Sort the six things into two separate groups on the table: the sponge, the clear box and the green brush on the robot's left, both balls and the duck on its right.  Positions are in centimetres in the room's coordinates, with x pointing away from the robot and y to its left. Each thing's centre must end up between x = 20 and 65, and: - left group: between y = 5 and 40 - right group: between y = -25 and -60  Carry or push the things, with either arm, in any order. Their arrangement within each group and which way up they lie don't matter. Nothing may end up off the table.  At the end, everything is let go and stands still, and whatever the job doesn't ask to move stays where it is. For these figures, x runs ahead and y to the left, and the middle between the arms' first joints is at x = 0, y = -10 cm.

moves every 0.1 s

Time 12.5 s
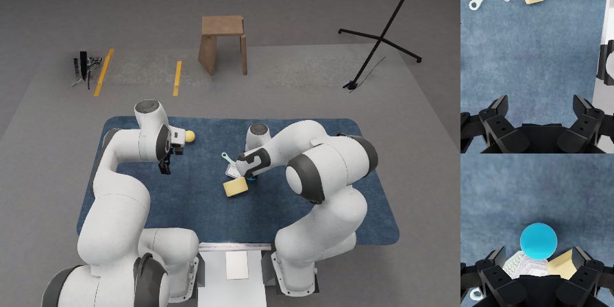C559 R522776389501600500504500400085e554630316 L434721367499600498500498400085e438633250

R500533500
R499535501
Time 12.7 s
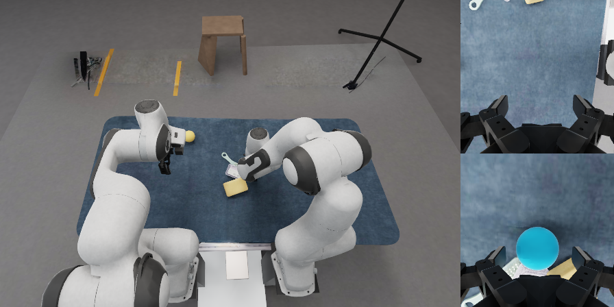C559 R523783388500600499504499400085e553633322 L434721367499600498500498400085e438633250

R498525502
R499514502
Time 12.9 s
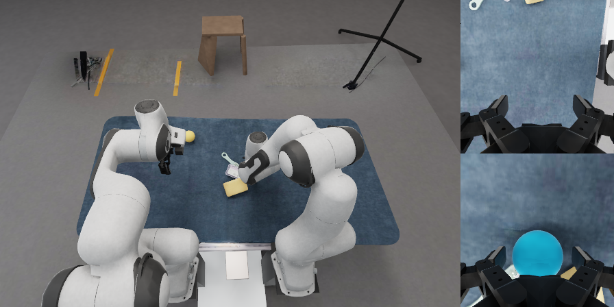C559 R522790388500600499504499400085e552636329 L434721367499600498500498400085e438633250

R500504502501500500460
R500502500500500500460
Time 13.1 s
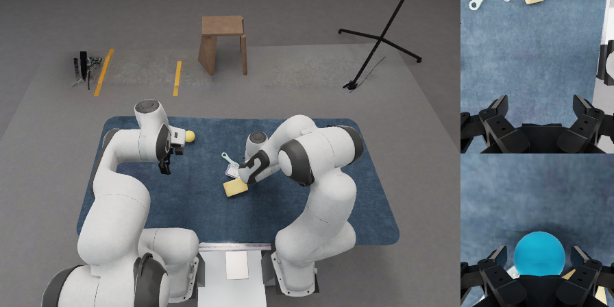C559 R523790389500600500504500400077e552636329 L434721367499600498500498400085e438633250

R499502500500500500460
R499501500500500500460
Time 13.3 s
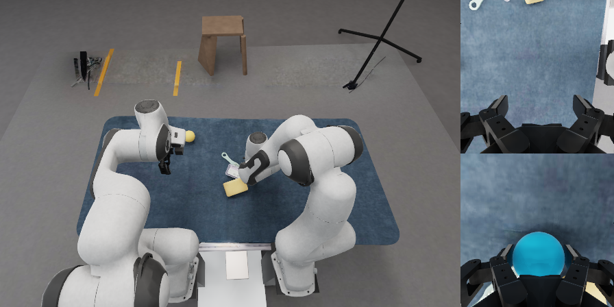C559 R523791389500600500504500400058e552636330 L434721367499600498500498400085e438633250

R499500501500500500460
R499500500500500500460
